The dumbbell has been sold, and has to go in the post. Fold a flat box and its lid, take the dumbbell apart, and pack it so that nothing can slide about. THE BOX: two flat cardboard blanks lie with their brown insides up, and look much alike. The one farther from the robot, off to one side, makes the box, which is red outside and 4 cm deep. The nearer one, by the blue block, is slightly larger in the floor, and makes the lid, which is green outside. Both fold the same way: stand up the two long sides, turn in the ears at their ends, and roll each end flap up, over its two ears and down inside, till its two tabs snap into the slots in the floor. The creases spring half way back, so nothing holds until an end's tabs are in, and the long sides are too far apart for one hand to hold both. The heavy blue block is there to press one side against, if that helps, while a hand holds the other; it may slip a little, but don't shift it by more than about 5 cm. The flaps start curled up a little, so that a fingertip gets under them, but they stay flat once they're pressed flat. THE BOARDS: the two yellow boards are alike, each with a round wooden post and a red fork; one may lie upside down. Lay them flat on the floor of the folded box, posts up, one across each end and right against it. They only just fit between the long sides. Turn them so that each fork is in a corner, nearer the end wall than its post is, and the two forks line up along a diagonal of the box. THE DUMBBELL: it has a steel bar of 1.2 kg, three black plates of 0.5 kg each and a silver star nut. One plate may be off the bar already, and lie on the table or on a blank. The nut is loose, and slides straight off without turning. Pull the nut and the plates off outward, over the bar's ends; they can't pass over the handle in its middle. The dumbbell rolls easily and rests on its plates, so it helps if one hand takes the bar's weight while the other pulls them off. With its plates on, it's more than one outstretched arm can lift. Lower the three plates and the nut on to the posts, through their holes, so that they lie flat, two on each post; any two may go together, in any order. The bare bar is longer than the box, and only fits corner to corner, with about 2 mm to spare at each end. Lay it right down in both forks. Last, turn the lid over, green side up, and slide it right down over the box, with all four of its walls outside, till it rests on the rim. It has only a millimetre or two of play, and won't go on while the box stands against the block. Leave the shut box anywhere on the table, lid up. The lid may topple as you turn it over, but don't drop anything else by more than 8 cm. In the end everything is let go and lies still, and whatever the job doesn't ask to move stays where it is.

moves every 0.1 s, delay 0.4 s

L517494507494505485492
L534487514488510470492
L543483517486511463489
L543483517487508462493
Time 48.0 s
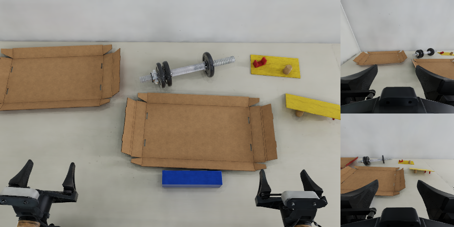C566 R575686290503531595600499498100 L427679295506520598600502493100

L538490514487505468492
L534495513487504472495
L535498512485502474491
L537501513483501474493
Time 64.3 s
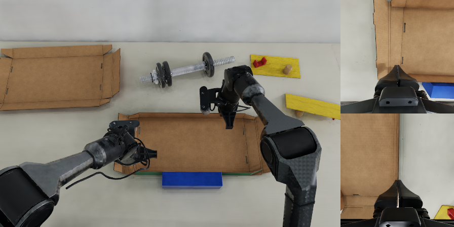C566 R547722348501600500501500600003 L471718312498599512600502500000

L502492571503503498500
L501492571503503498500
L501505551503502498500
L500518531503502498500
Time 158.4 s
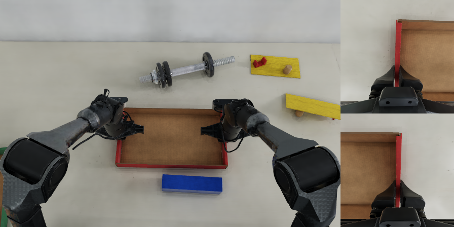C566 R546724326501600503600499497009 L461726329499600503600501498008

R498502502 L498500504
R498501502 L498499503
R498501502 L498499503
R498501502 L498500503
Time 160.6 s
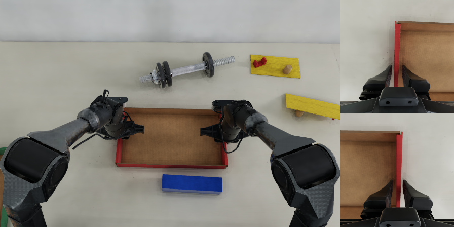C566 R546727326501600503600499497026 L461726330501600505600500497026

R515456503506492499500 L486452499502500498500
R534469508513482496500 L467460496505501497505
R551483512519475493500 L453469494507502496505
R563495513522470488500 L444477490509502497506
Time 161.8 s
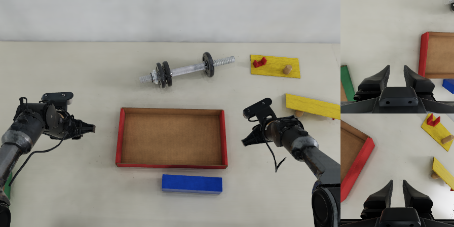C566 R578714331508590542587473542027 L428702324504597522600497497037

R563498515514478465500 L500498503
R564498514513480464500 L501498503
R563497514512481463500 L501498503
R541497510508486473500 L500498503
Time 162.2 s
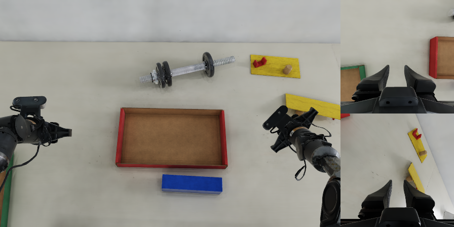C566 R599713336517576562558441556030 L416697322500594533600500498039

R520497507504492485500 L500499502
R507496506502496494500
R503497505501498497500
R504498504
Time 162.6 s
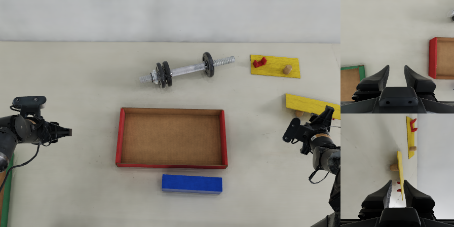C566 R619714339528559576520419556030 L416697323501594534600500499039

R504498504
R503498503
R502498502
hold
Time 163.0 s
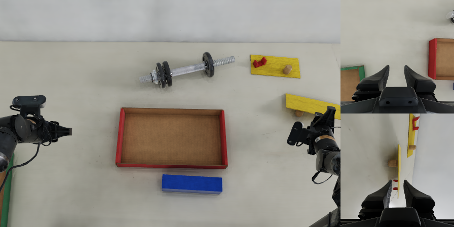C566 R621713340528556578511417555030 L416697323501594535600499499039

hold
hold
hold
R502505507
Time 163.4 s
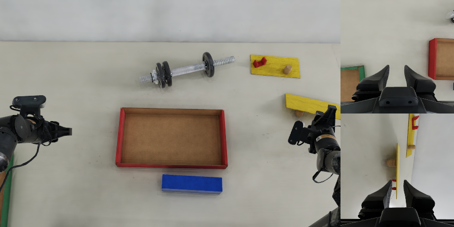C566 R622713341529555579510417555030 L416697323501594535600499499039

R504509513
R506511518
R504510518
R503507514
R501506512
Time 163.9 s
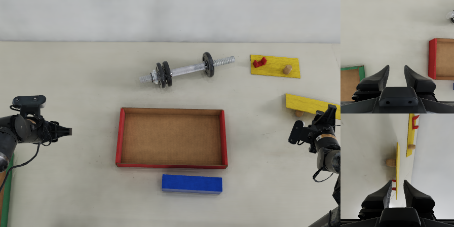C566 R623714342528555578509417555030 L416697323501594535600499499039

R500506510
R500505509
R500505508
R500504508
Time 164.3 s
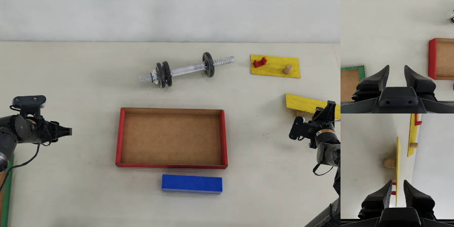C566 R626717347529555578509417555030 L416697323501594535600499499039

R500504509501500501500
R499503507
R498502505
R497500503
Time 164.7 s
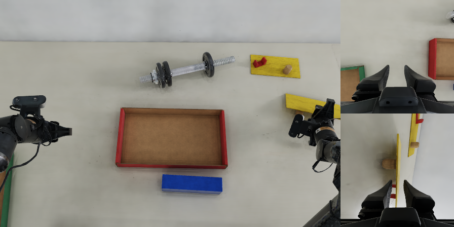C566 R626719350529555578509417555030 L416697323501594535600499499039

R497500501501501501495
R496500500501501501495
R496500500500500501492
R496501499500500501492
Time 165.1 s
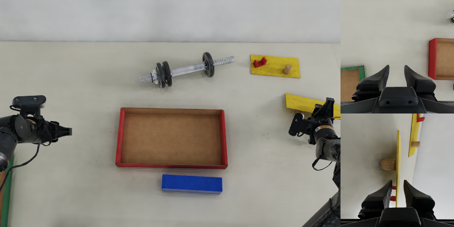C566 R627720351528555579509417555030 L416697323501594535600499499039

R496502499500500501492
R496502499500500501492
R496502499499500501492
R496502499499500501494
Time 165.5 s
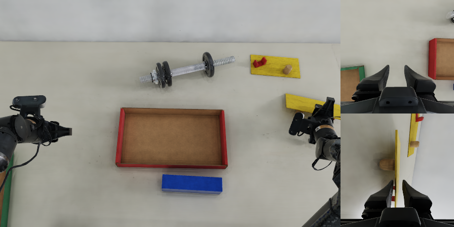C566 R627720351529554579509416554022 L416697323501594535600499499039

R497502499499500501495
R498502498499501501495
R500501498499501501495
R500501499
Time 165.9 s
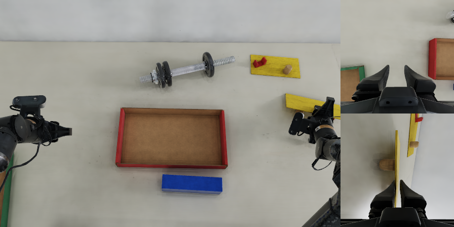C566 R627719352529554579509416554011 L416697323501594535600499499039

R500502498
R500502498
R500502498499499499506
R500502498
